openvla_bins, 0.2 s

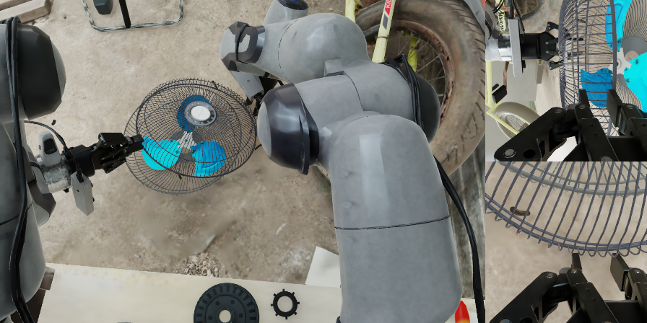R 28 -149 1123, -22 54 81, -52 -77 38, 36. L -251 -44 969, 82 -34 46, -23 54 81, 24. Camera 989, -6 -40 -92

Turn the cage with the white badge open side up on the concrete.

128 128 128 128 128 128 103 133 125 129 137 141 121 150
